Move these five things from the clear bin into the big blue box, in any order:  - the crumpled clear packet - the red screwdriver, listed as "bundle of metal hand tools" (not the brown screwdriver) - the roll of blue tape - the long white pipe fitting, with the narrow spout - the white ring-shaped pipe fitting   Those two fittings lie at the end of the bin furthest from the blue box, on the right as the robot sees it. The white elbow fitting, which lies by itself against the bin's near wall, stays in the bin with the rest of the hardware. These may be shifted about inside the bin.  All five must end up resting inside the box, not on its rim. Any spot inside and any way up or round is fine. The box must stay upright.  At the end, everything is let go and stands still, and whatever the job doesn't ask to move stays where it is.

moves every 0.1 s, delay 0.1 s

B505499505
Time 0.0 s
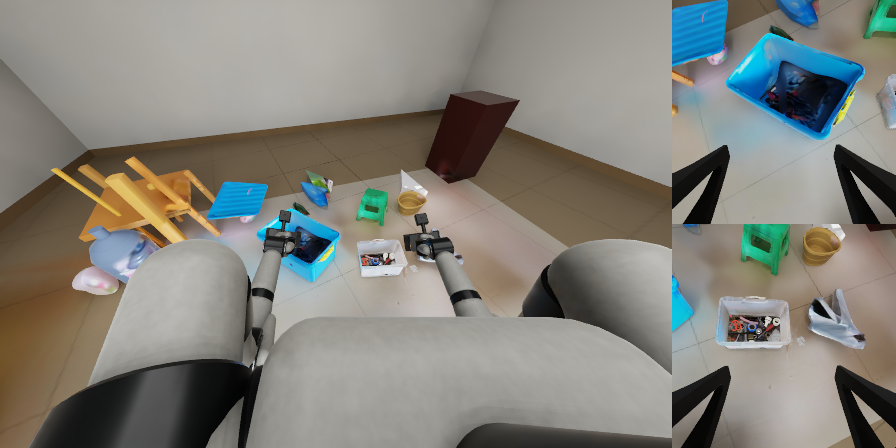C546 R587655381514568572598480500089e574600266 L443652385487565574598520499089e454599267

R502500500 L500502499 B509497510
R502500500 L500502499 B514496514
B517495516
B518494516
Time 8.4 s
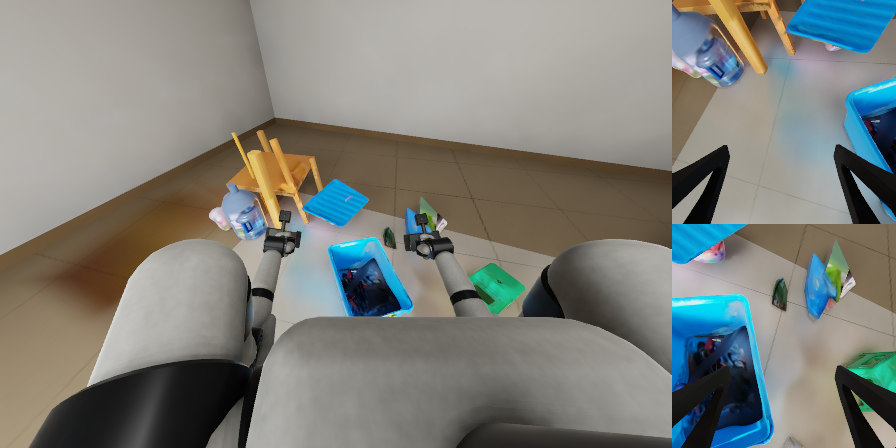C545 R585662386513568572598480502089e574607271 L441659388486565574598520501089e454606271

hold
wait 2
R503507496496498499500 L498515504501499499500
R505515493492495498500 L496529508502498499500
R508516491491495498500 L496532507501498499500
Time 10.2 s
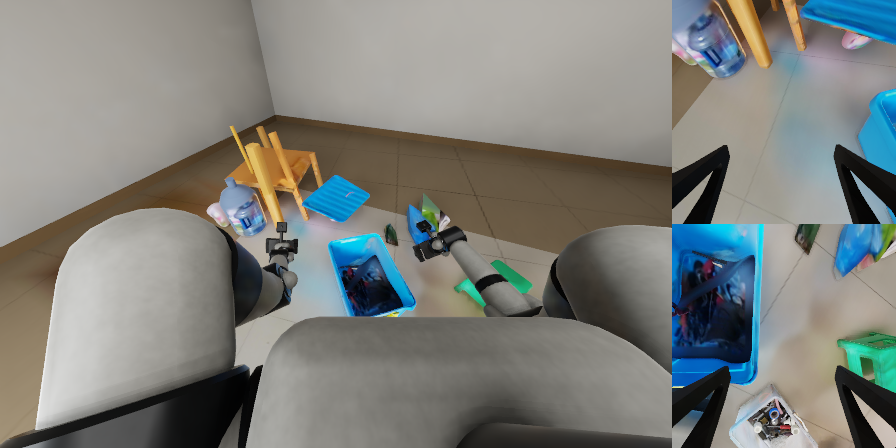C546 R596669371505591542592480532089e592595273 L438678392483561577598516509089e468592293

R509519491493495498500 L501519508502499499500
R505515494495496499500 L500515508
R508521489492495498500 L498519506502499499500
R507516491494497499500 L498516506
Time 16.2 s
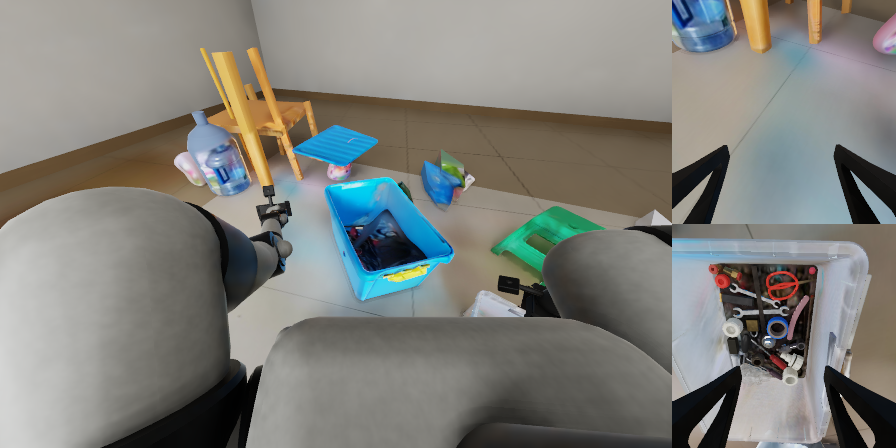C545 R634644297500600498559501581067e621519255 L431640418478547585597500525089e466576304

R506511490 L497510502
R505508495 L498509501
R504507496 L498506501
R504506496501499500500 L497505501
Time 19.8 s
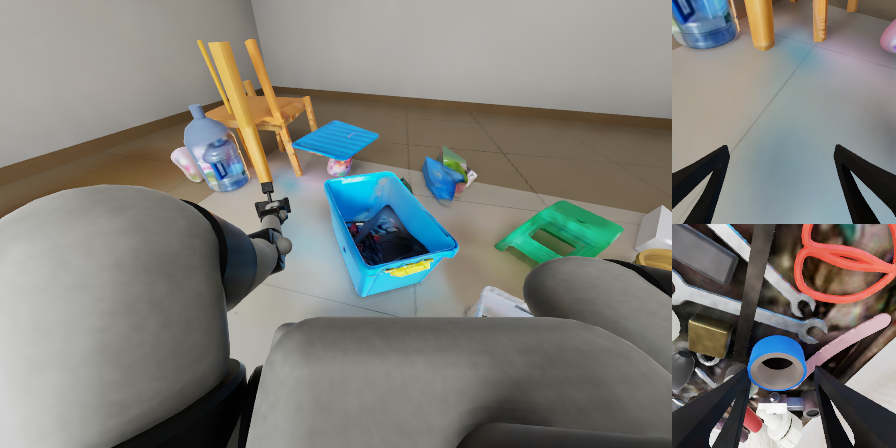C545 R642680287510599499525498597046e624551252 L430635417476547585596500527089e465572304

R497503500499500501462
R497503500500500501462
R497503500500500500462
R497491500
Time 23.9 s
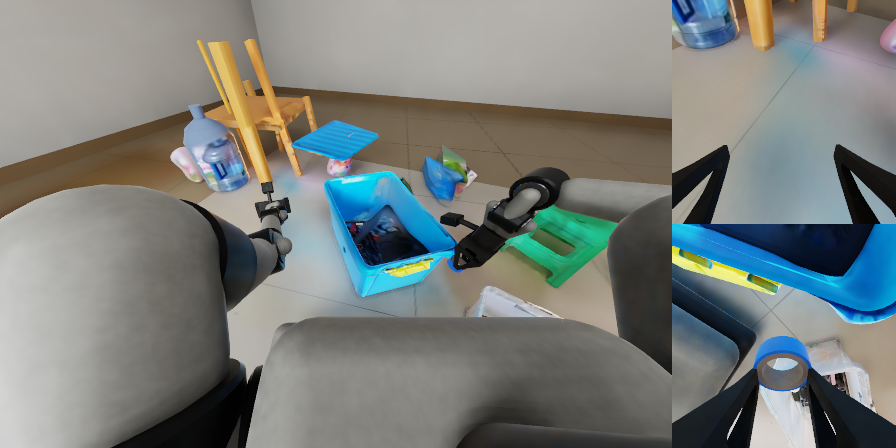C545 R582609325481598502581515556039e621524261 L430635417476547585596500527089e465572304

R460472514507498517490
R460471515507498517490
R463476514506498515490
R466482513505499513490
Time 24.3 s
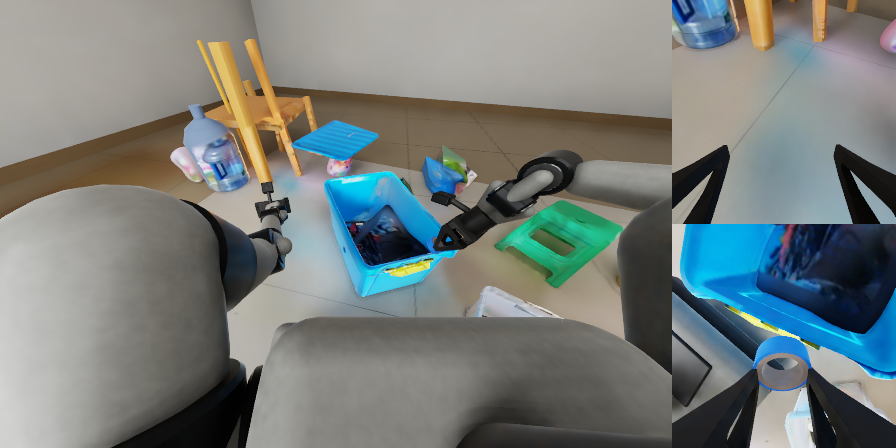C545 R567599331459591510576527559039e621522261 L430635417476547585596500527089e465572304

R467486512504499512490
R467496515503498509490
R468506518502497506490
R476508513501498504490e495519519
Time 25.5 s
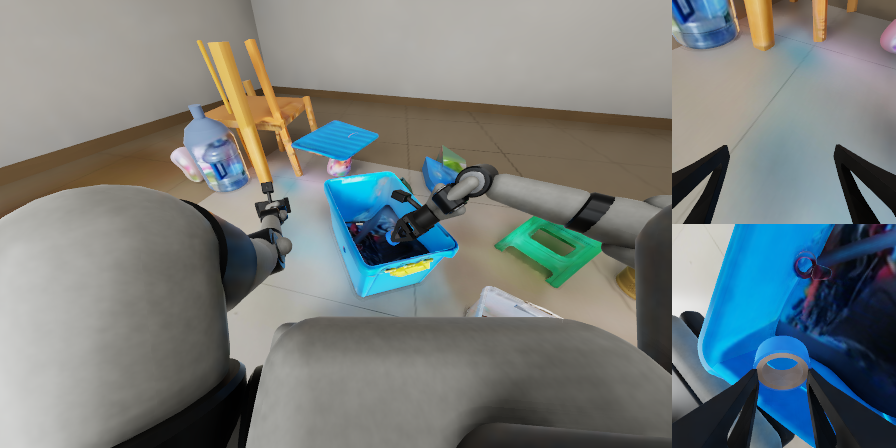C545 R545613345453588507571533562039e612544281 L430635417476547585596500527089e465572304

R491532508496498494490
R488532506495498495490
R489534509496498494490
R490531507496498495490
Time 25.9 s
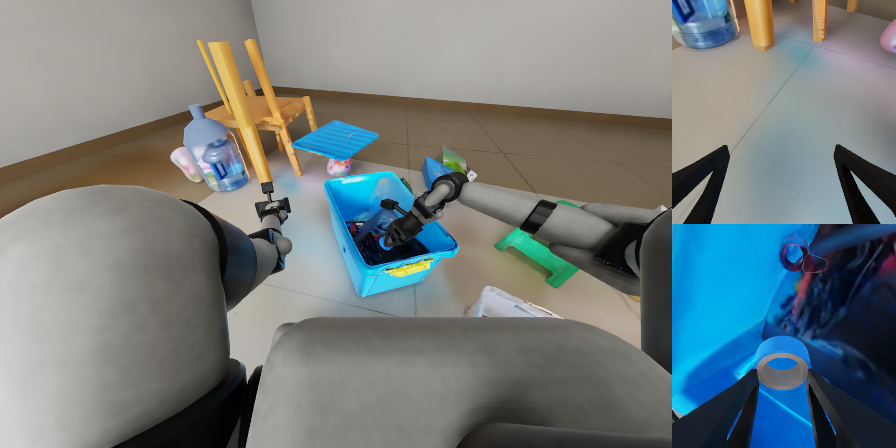C545 R543625350461592503573529562039e605552288 L430635417476547585596500527089e465572304

R488530505495498496490
R489533507495498495490
R491524504497498496490
R489522503497498496490
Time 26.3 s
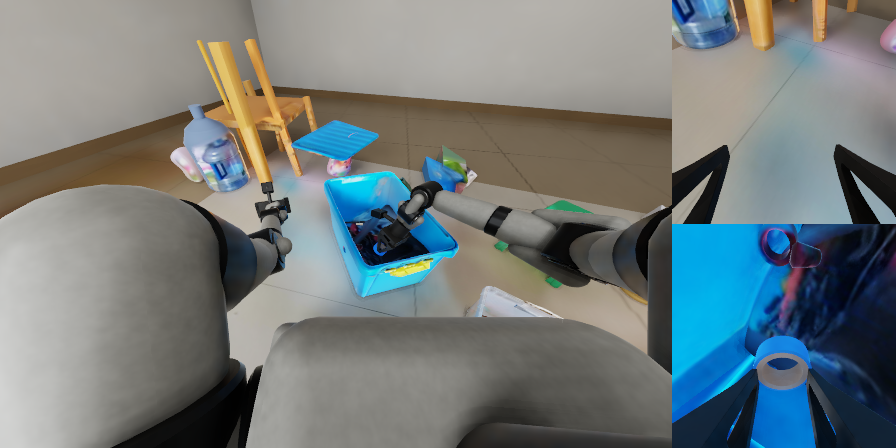C545 R540638352467594497574528562039e595558294 L430635417476547585596500527089e465572304

R492525507496499495490
R494520505497499496490
R490515503498498498490
R494515505498498497490
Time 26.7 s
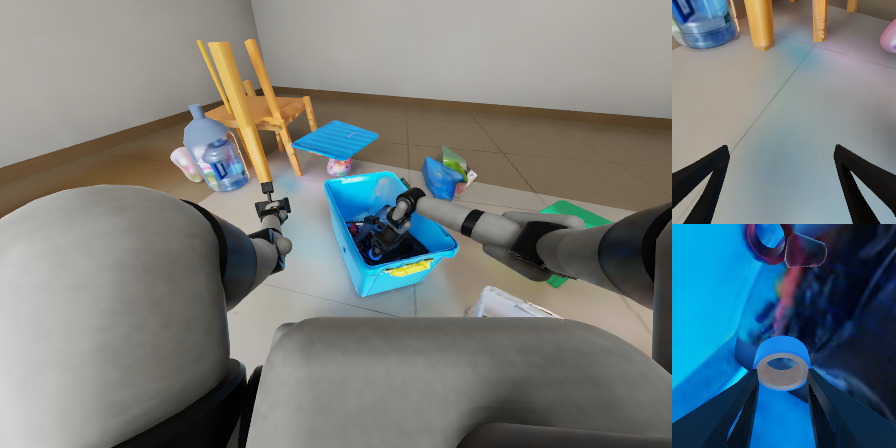C545 R538645354471596494575527561039e588561298 L430635417476547585596500527089e465572304

R495517504497499497490
R493509503
R494506504
R497508504
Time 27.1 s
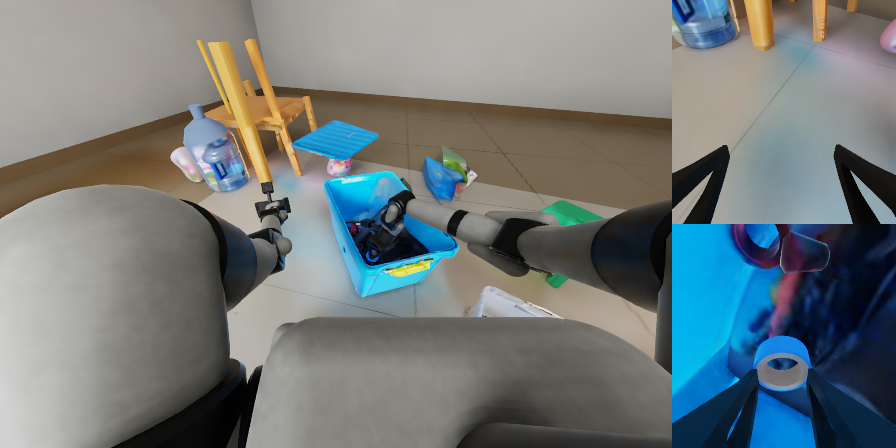C545 R536650356474596491575526561039e582562301 L430635417476547585596500527089e465572304

R498509503
R497508501
R497508501
R498509501
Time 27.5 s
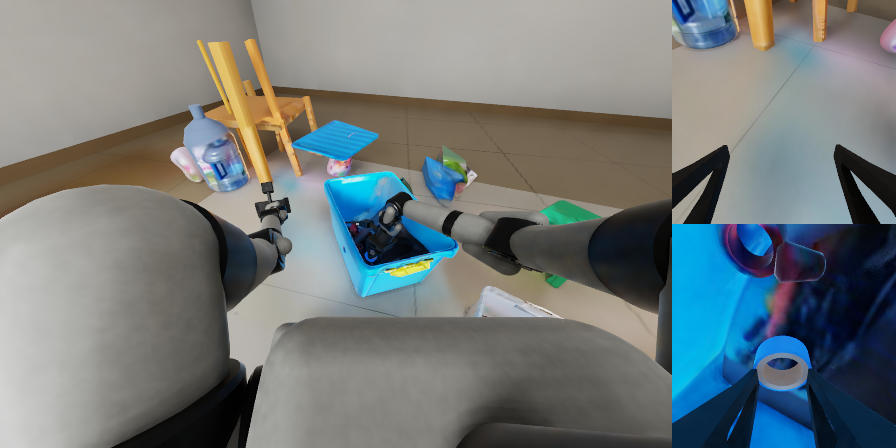C545 R536653358474596491575526561039e580562302 L430635417476547585596500527089e465572304

R497509501
R497506500
R498502500500499500515
R500501499500499500515
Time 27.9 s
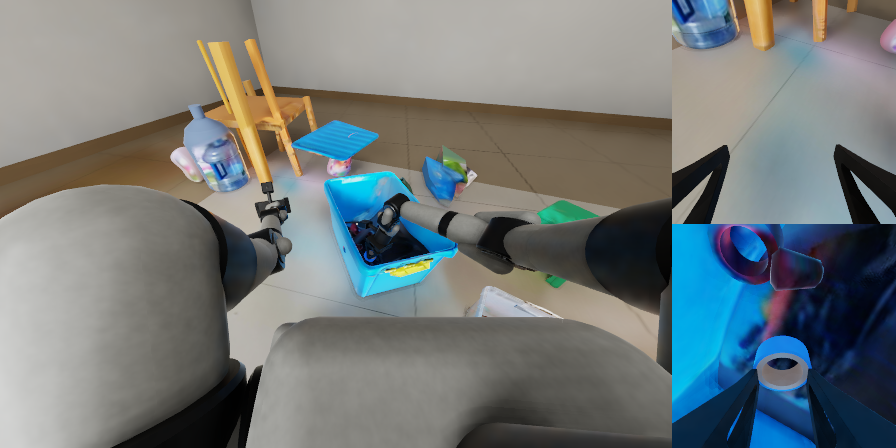C545 R535654358474596492575526561039e578563302 L430635417476547585596500527089e465572304

R500502499500499500514
hold
hold
hold
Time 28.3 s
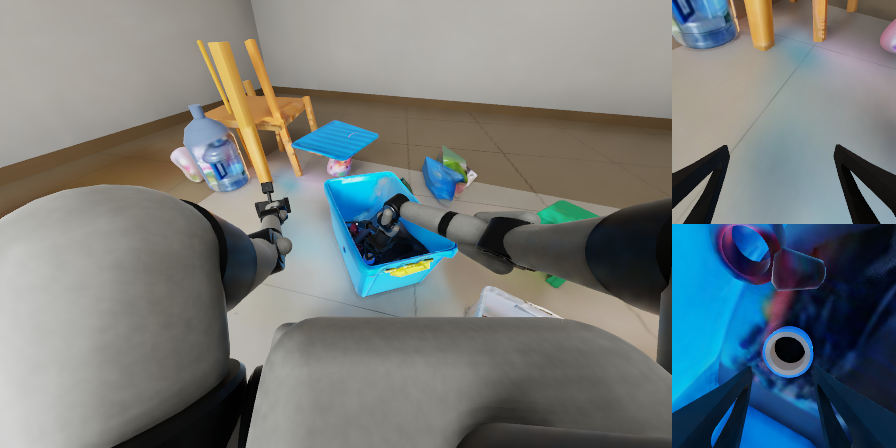C545 R535655358474596491574526562052e579562302 L430635417476547585596500527089e465572304

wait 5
R511486496
R522471493
R534461491501503498500
R541458494502504496500
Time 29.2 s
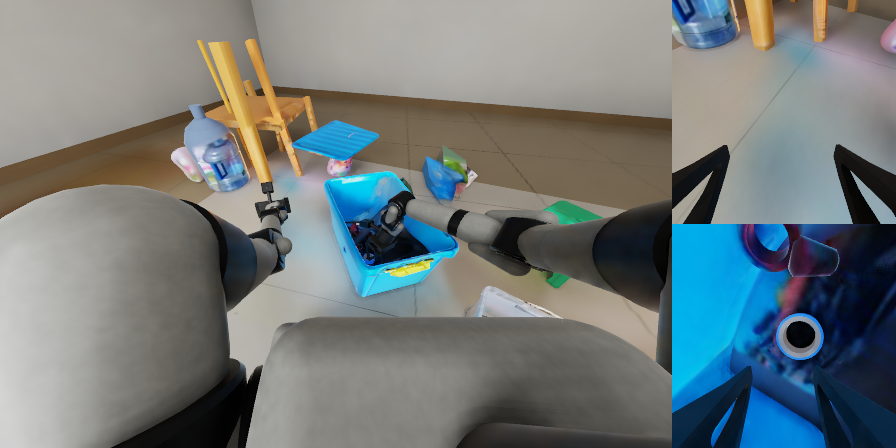C545 R539646354473596491574526562052e587559299 L430635417476547585596500527089e465572304

R539456491502504498500
R540453491503504498500
R542452491503505497500
R543453490503505497500
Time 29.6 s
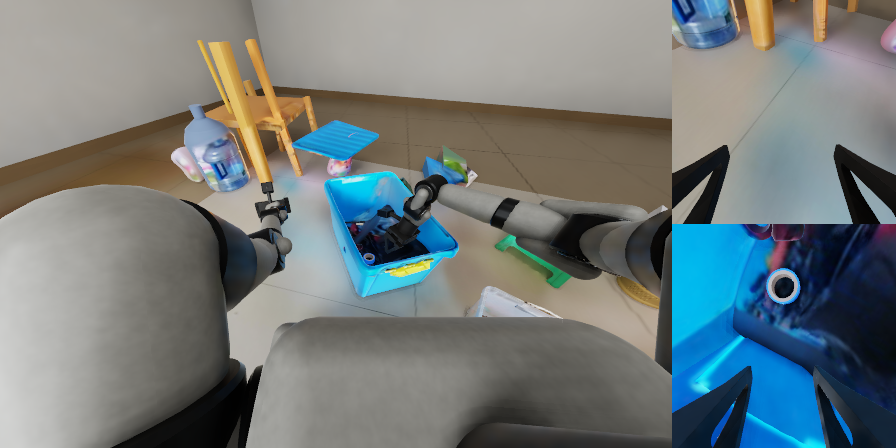C545 R553629350474596495577524559052e601549292 L430635417476547585596500527089e465572304

R542453489503504497500e528455476
R543453488503504497500e525450474
R540462488504504497500
R534474486503503497500
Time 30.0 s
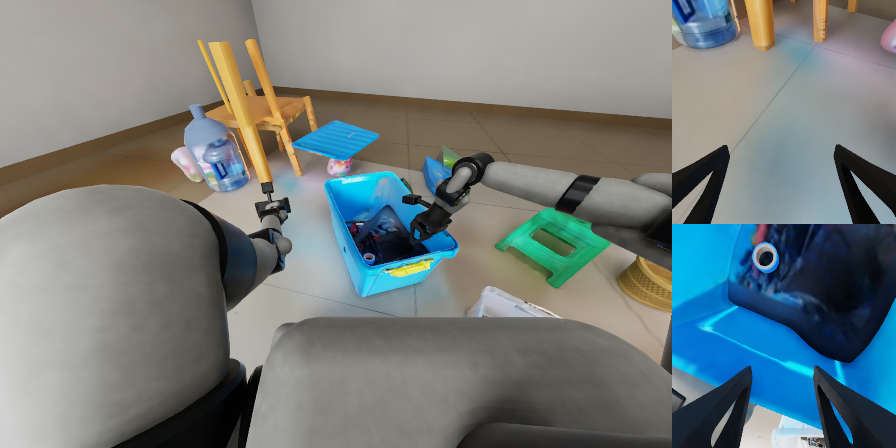C545 R568611346477597501581518556052e611534282 L430635417476547585596500527089e465572304

R530481484502502498500
R529490479501501498500
R531497477501500497500
R531499478501500497500
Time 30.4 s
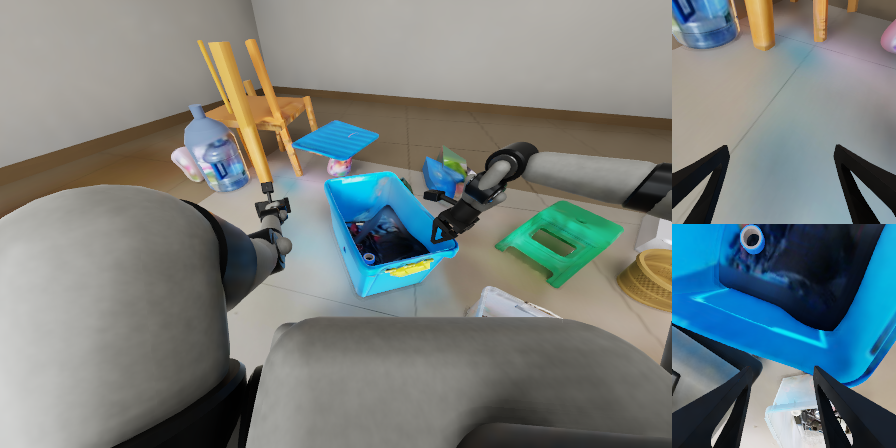C545 R579607339480598503582515555052e616525272 L430635417476547585596500527089e465572304

R529504477501500497500
R528509476501500497500
R528512474500500496500
R519509481
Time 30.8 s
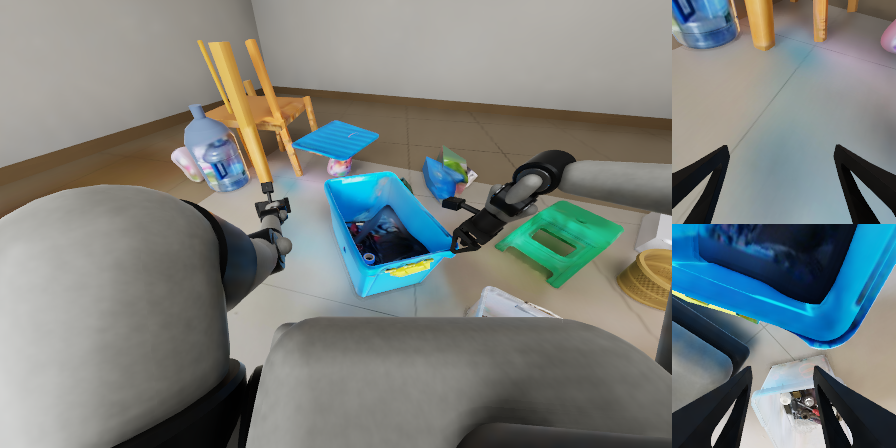C545 R589608332483599505582511556052e619520263 L430635417476547585596500527089e465572304

R518509482500499498500
R521511480501498498500
R528515472499499496500
R520510481499500497500
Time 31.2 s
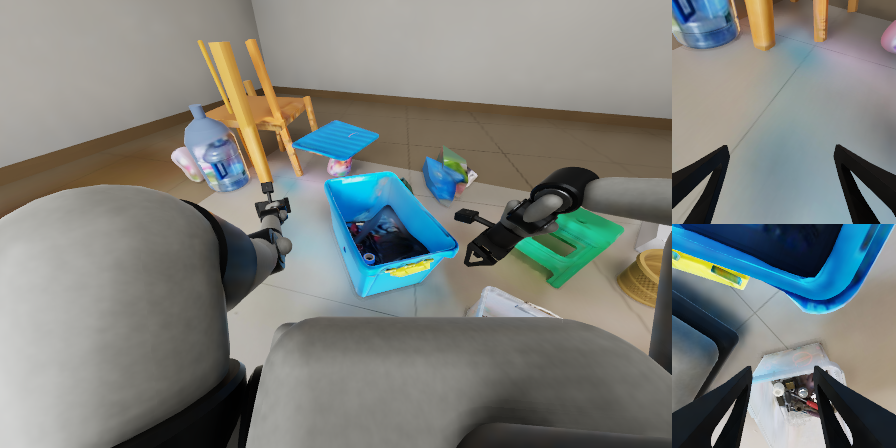C545 R599613323488599505582507557052e619516256 L430635417476547585596500527089e465572304

R517510483499499497500
R520512480500497497500
R526516473499498496500
R519511481498499497500
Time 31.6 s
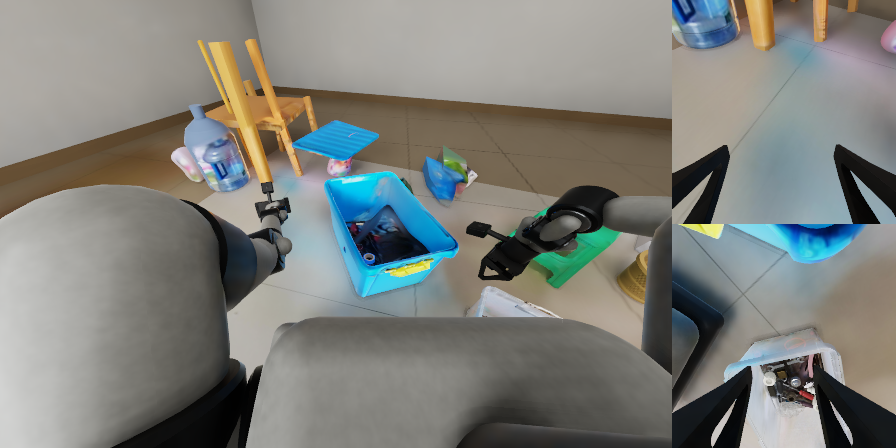C545 R607618315492600504580504560052e619513252 L430635417476547585596500527089e465572304

R518510484499498496500
R522513481499497496500
R528516474498498495500
R519512481498499497500
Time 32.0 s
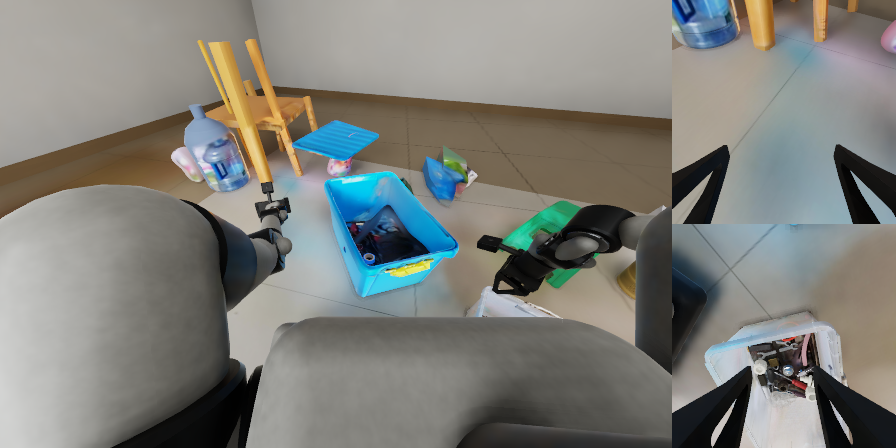C545 R614623308497600503578501563052e619512249 L430635417476547585596500527089e465572304

R520511483499498496500
R523514481499497495500
R529518474497497494500
R521512482498498495500
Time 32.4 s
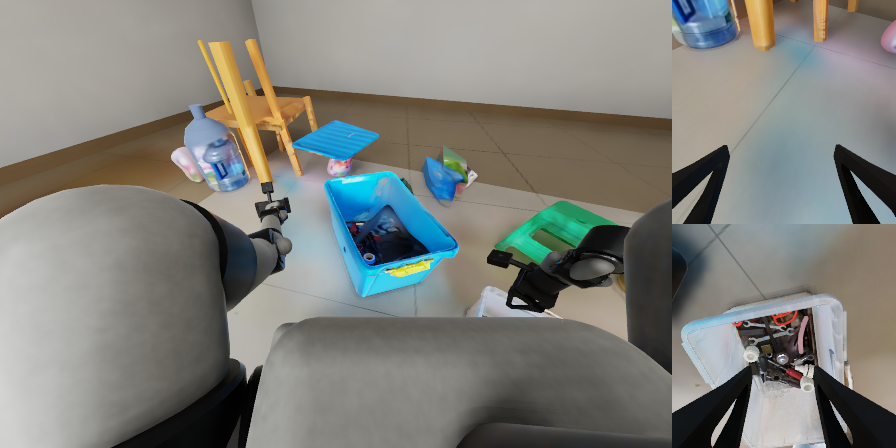C545 R623628301502600500575498566052e619511248 L430635417476547585596500527089e465572304

R520511485499498495500
R523515483499497494500
R529519475497496493500
R520513482498497495500
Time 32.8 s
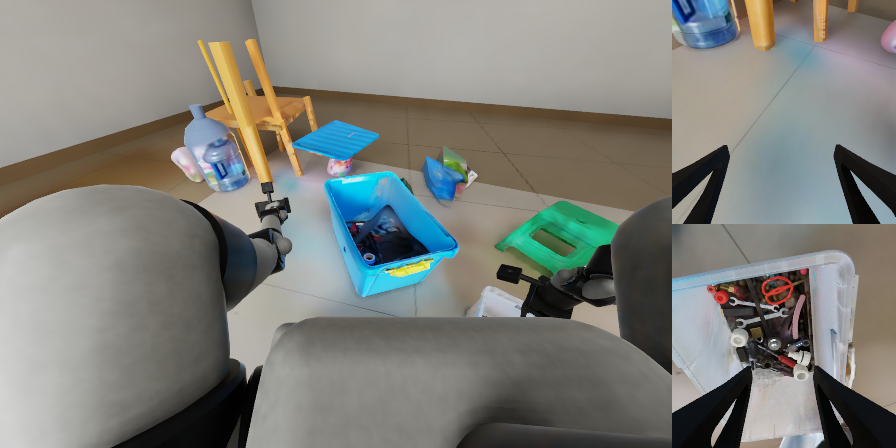C545 R631634294509600498571495570052e619513248 L430635417476547585596500527089e465572304

R520512485499497495500
R524514484499496494500
R529519476497496493500
R517514483497497495500
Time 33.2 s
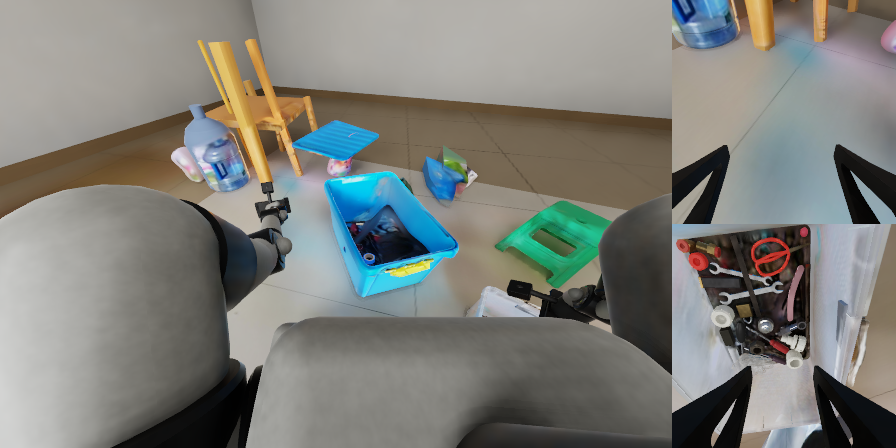C545 R641639287517598496567491573052e619515248 L430635417476547585596500527089e465572304

R517514486498496495500
R520517486498495494500
R526521479497495492500
R516516484497496495500
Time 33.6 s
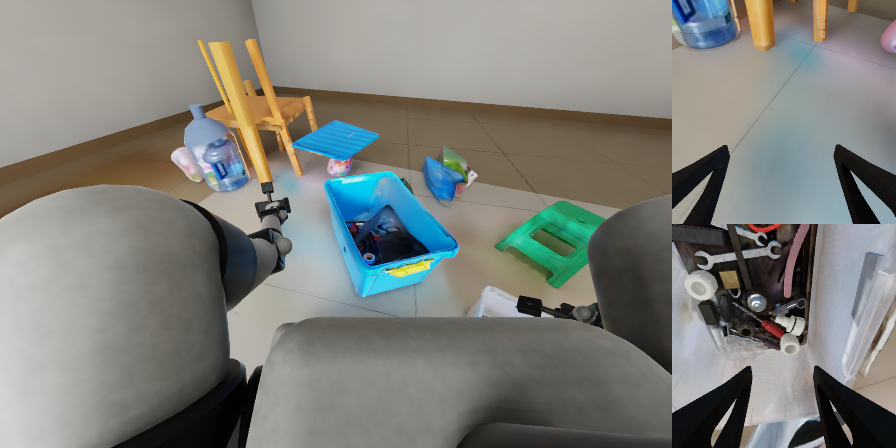C545 R650644280526596494562488578052e620518250 L430635417476547585596500527089e465572304

R514517487498496497500
R518518488499495496500
R521519485498496495500
R514517489499497496500
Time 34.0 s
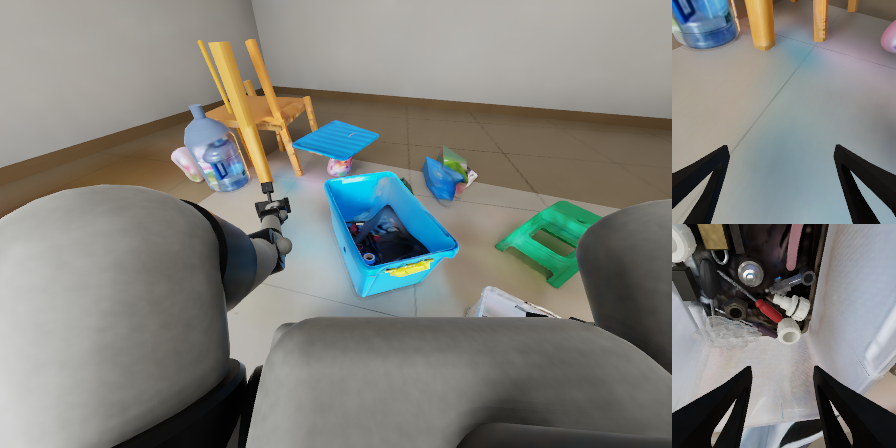C545 R657650274532594492557488581052e621523252 L430635417476547585596500527089e465572304

R507511495500498498500
R506510498500498499500
R507510499
R507511498501498500500
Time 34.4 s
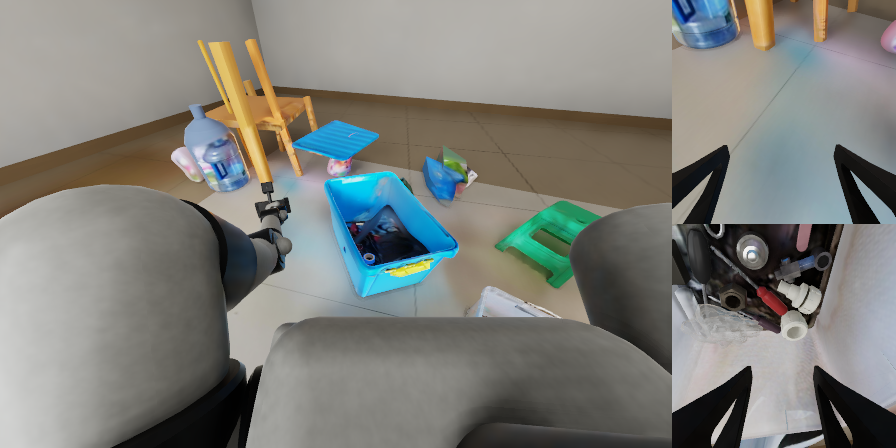C545 R660654270534594491555488583052e622527253 L430635417476547585596500527089e465572304

R505509501
R505507501
R505507502
R504507502
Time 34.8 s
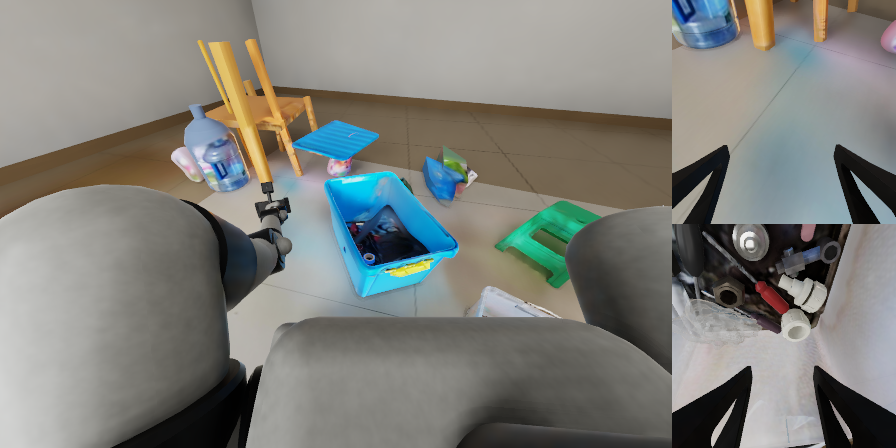C545 R662657270533594492554488583052e622530253 L430635417476547585596500527089e465572304

R504507501501498500500
R503505502
R501503503
R500502504
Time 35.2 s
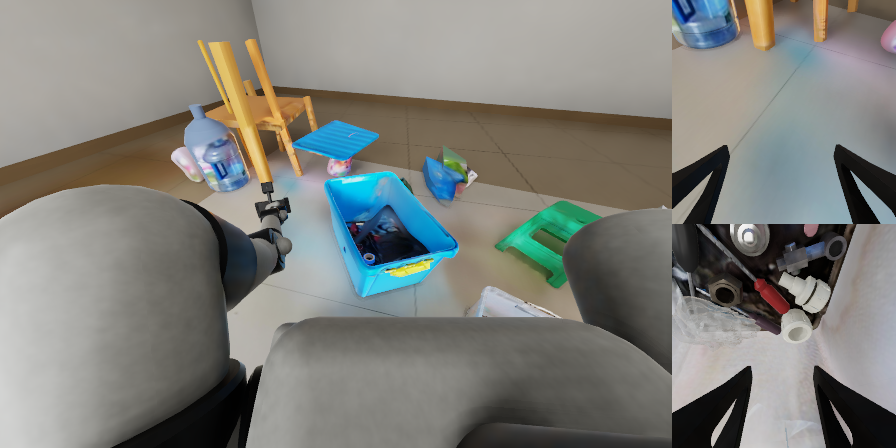C545 R663659269533594492553488584052e622532254 L430635417476547585596500527089e465572304

R500502504
R501501504
R501501503
R500501502
hold
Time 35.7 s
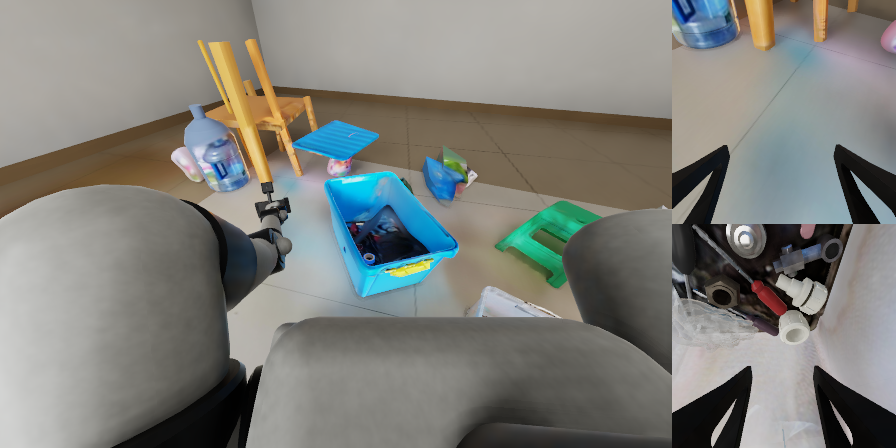C545 R663659270534594493552487584052e622533254 L430635417476547585596500527089e465572304

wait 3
R507514503
R513527506
R507525503
R501525499
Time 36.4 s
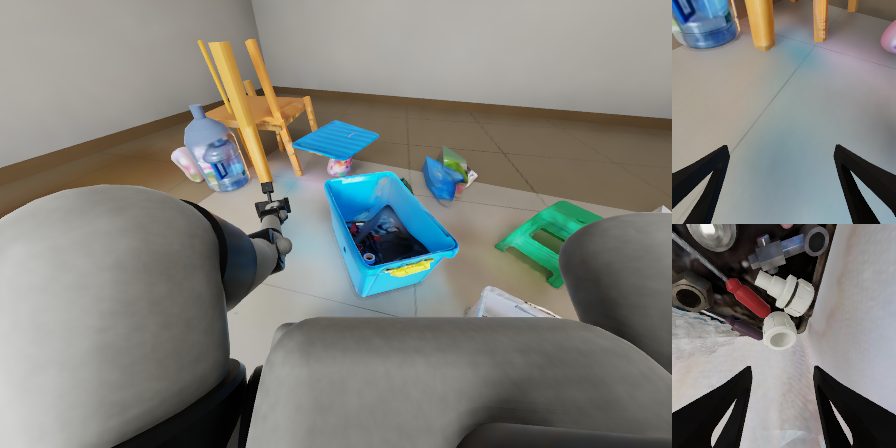C545 R668665273535593495552485584052e622539256 L430635417476547585596500527089e465572304

R507525501
R509524500
R503523497
R501520495
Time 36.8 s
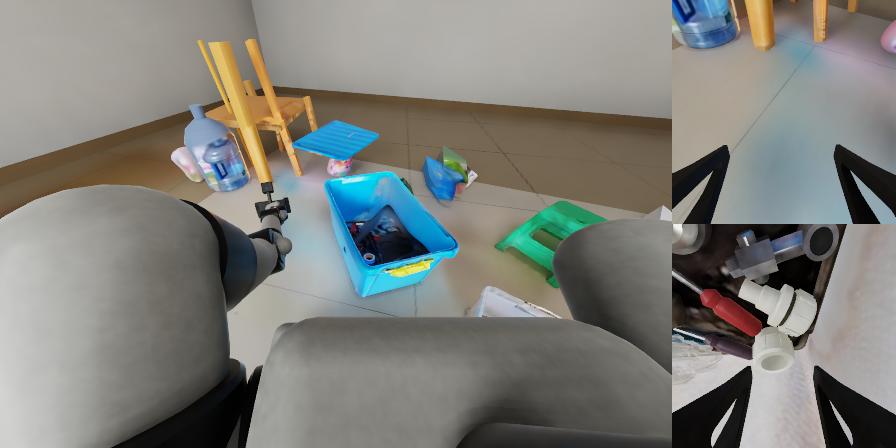C545 R671673273535594495552485584052e621548257 L430635417476547585596500527089e465572304

R502518496
R500511497500501501460
R498505498500501501460
R499501499500500500461
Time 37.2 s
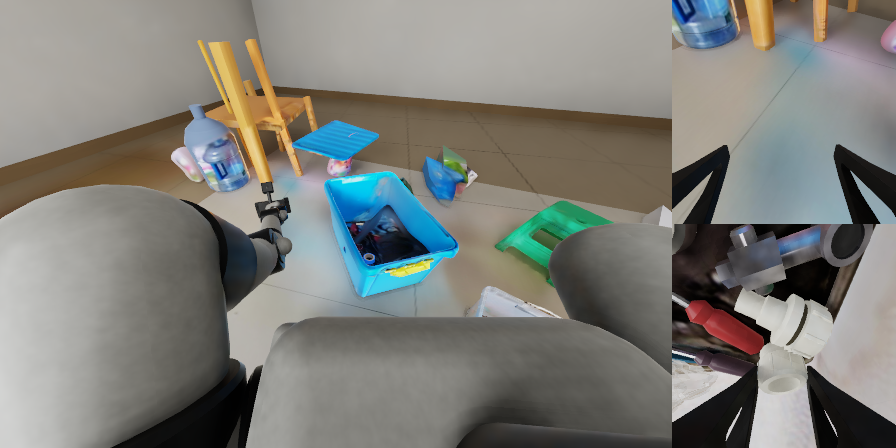C545 R672677273535594495552485584039e620553257 L430635417476547585596500527089e465572304

R499501498499500500462
R499501498499500501462
R496488499
R494475499
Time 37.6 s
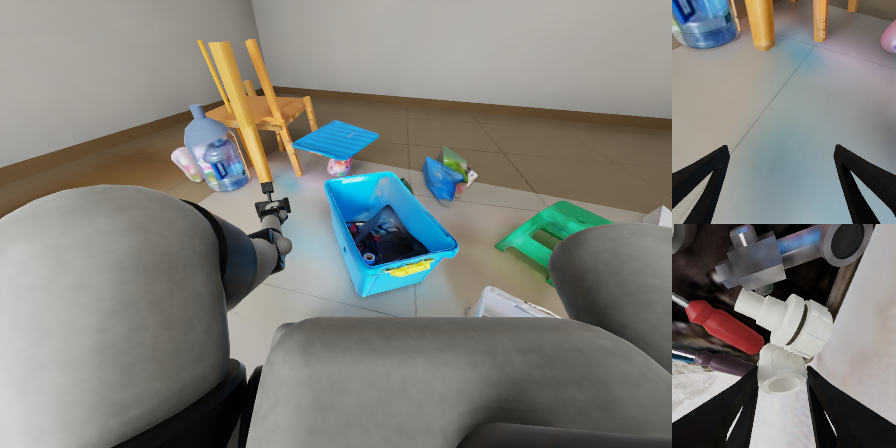C545 R670677273533594495551486585039e621550257 L430635417476547585596500527089e465572304

R491465499
R494458501501501497490
R489455502
R486454500
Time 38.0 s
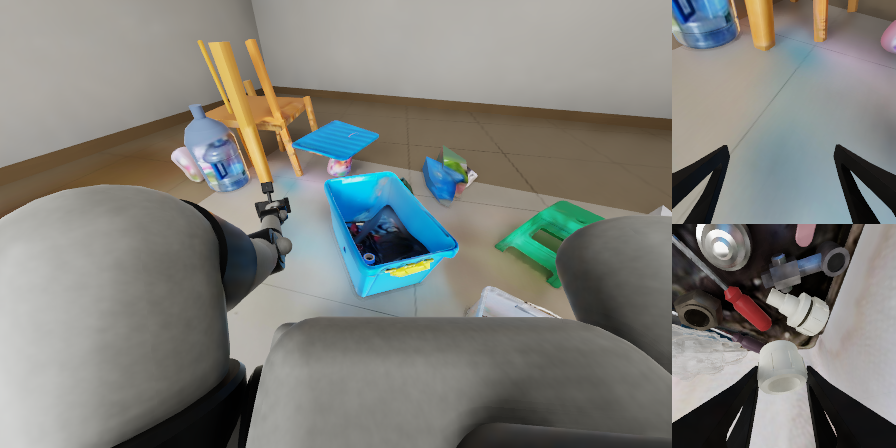C545 R663664272532595494552488585039e622537255 L430635417476547585596500527089e465572304

R487450499
R487447499
R495466499
R504485501
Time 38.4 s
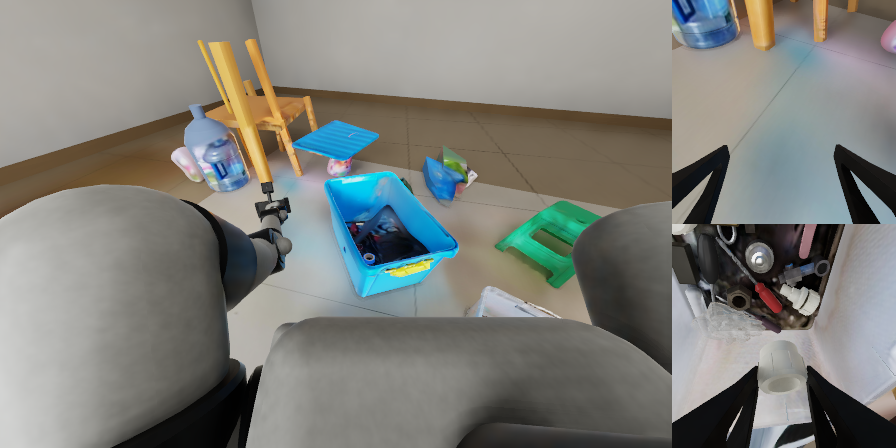C545 R657648272533594496552486584039e621523251 L430635417476547585596500527089e465572304

R505497498
R503499498
R502499498
R502499498
R502500498
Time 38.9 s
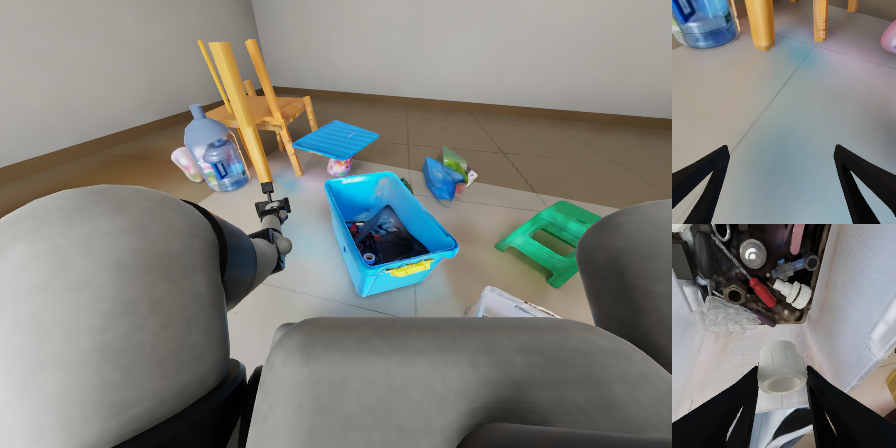C545 R658646272534594496552485584039e620519250 L430635417476547585596500527089e465572304

R501500499
hold
R494480508
R487460516500499500490
R483459527502498501490
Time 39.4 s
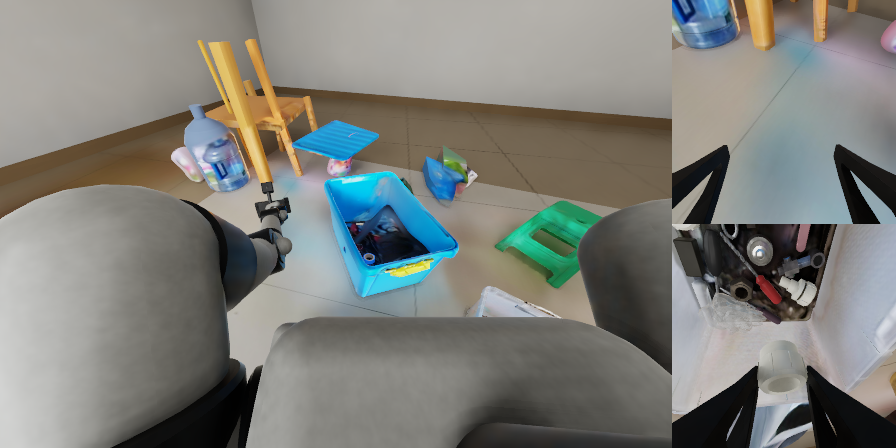C545 R654640272532594493552488584039e620516248 L430635417476547585596500527089e465572304

R486470528502498500490
R482479529
R484488520
R485487522501497500490
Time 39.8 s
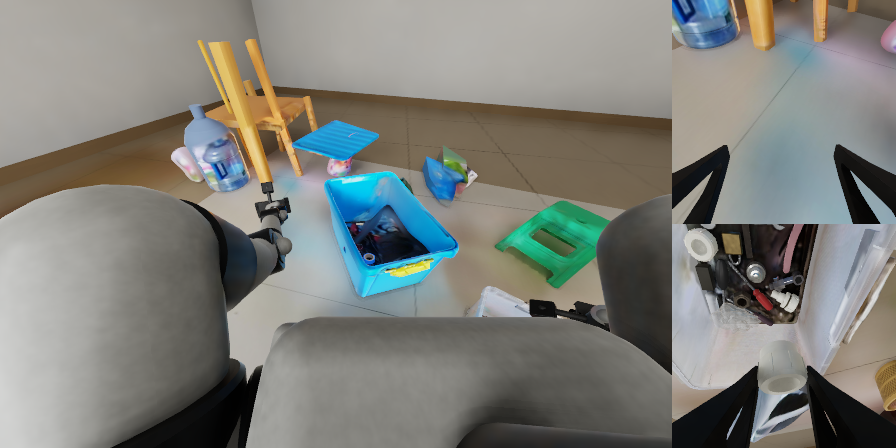C545 R647631282532595495551487585039e618509244 L430635417476547585596500527089e465572304

R483484523
R477481531502497501490
R486486523502498501490
R485488520
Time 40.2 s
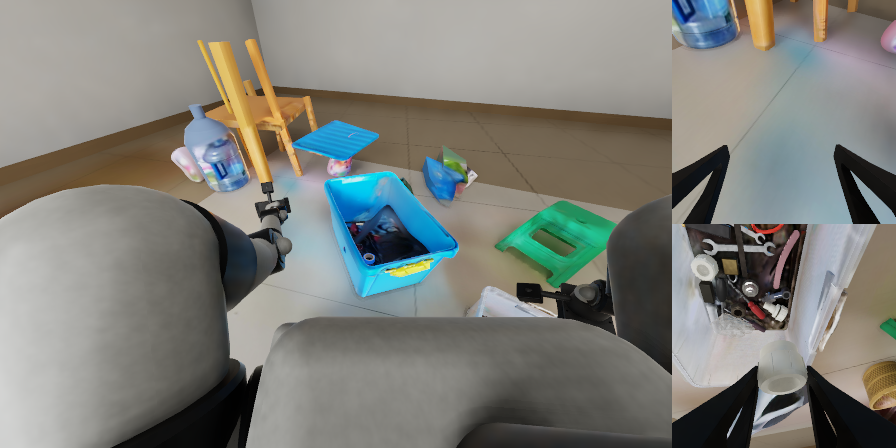C545 R642625290532595496549487586039e617508244 L430635417476547585596500527089e465572304

R481485523500498501490
R476482532502496501490
R483488524502497501490
R482490520501498502490
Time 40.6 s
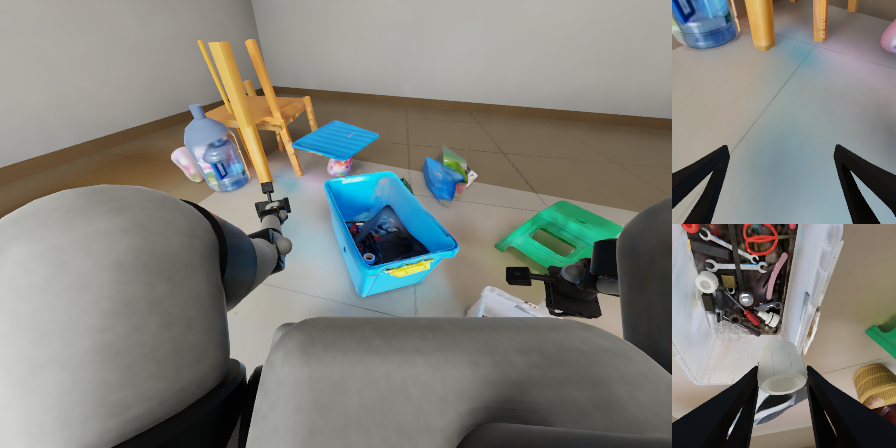C545 R636620298531595497548487587039e617508244 L430635417476547585596500527089e465572304

R479488523
R473485532502497502490
R480490523502497502490
R480492521502497502490
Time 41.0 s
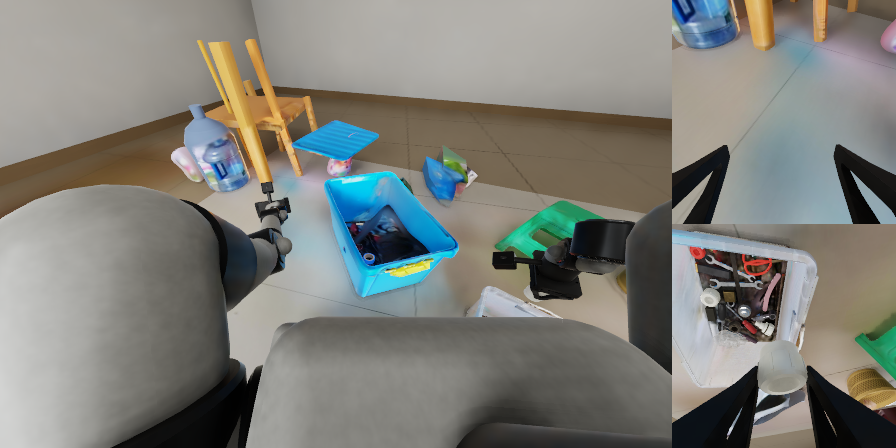C545 R628615307529596498547488588039e618509246 L430635417476547585596500527089e465572304

R478490524501498502490
R470487532502497503490
R478491523502497502490
R478494520502498502490
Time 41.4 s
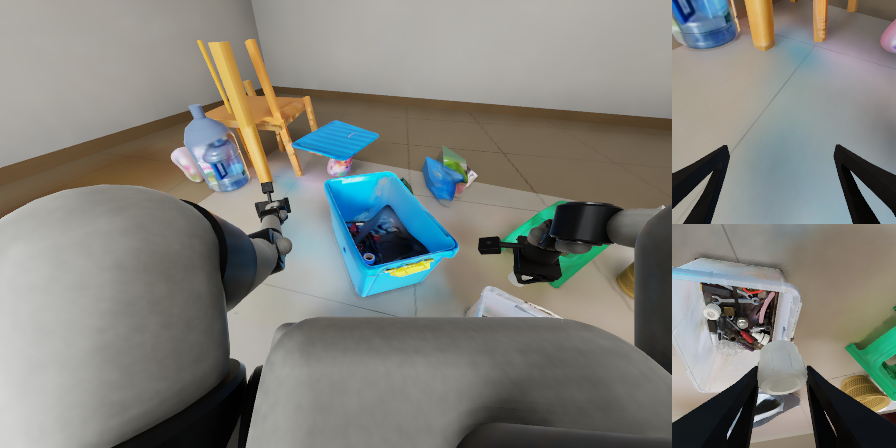C545 R621611315527596499545488588039e619512250 L430635417476547585596500527089e465572304

R476493523501499503490
R469490531502497504490
R478492523502497503490
R479495520502498503490
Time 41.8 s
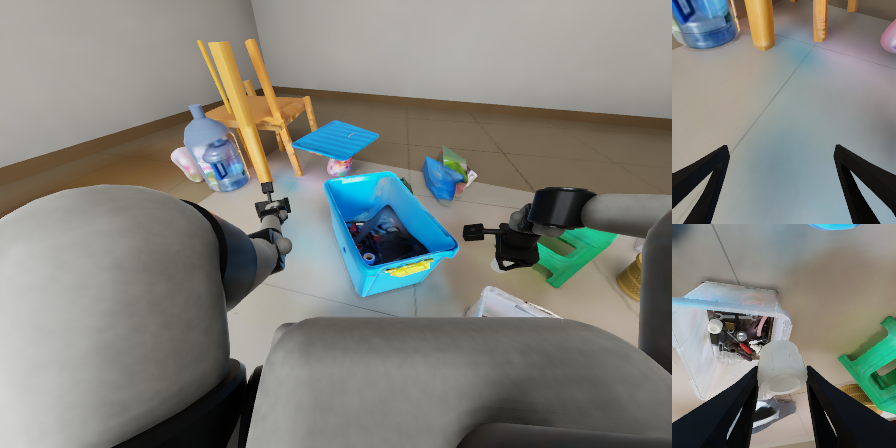C545 R612608324523597500545489589039e620516255 L430635417476547585596500527089e465572304

R476495523501499503490
R470493530502498504490
R478495522502498503490e495505517
R479496520502499503490e494504517
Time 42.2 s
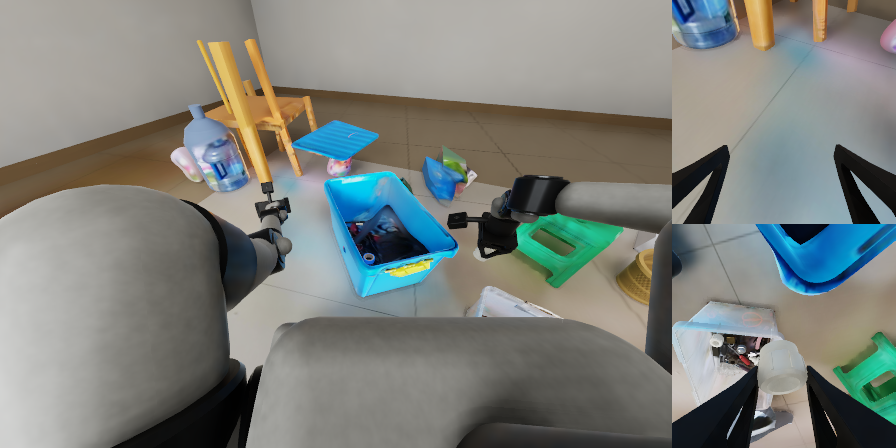C545 R603606332519598501544490589039e619520261 L430635417476547585596500527089e465572304

R474494525502499504490
R467493531503498505490
R476497519502498503490
R478499519502499503490
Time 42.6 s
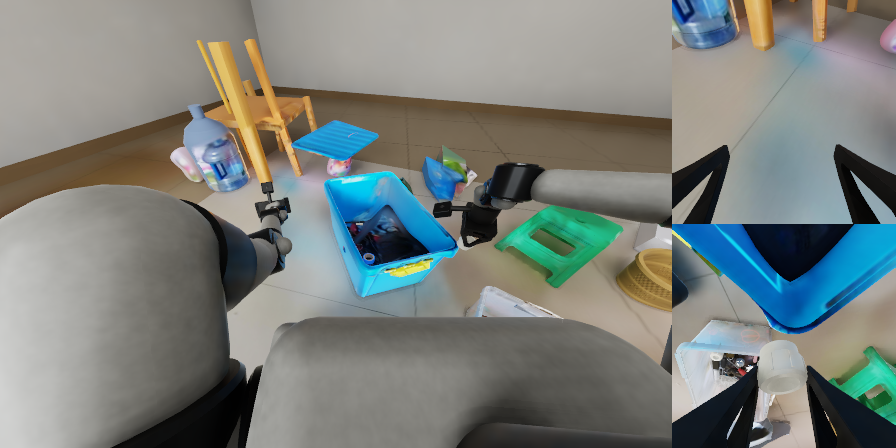C545 R594605340514599503544491590039e617523269 L430635417476547585596500527089e465572304

R475500522501499504490
R468499527501499505490
R476500519501499503490
R478505517
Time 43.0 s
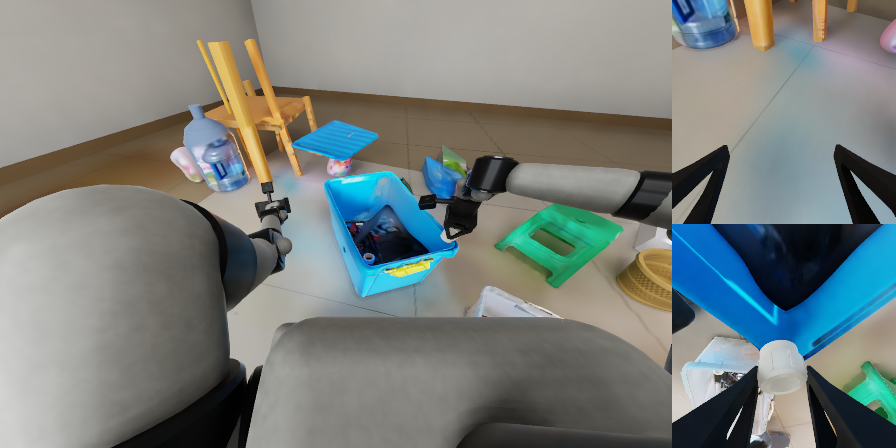C545 R584606347509600504544493590039e614528276 L430635417476547585596500527089e465572304

R475511517501499501490
R467515520501498503490
R476510512500498502490
R482517507
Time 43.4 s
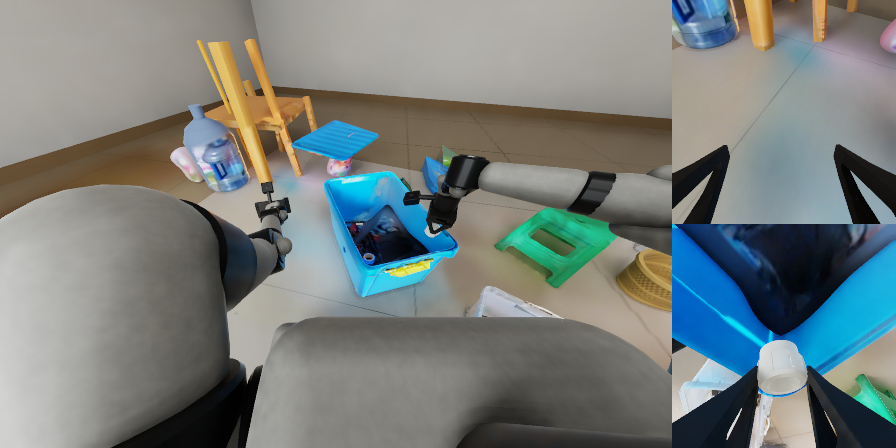C545 R575609354507600505543493590039e610534284 L430635417476547585596500527089e465572304

R481524507499500500490
R476531508
R479523505499499500490
R483524502499499499490
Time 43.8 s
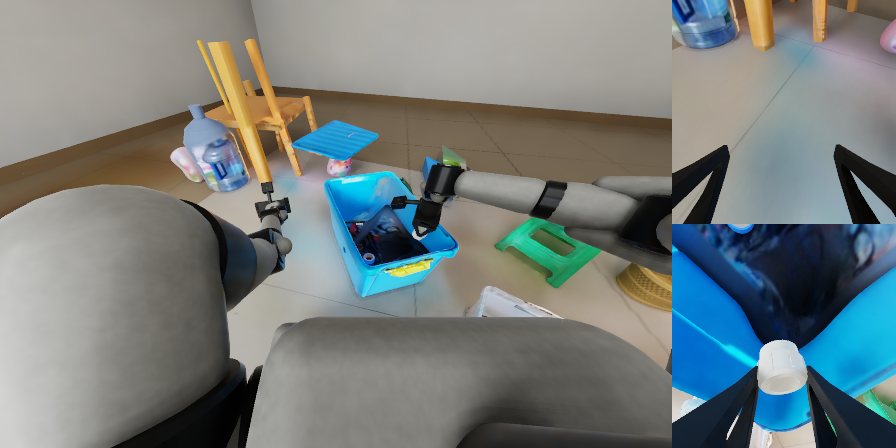C545 R570617356507600503544494590039e605540289 L430635417476547585596500527089e465572304

R484529502499500498490
R480534503498499498490e479520515
R483527499e484513511
R484523502499499499490
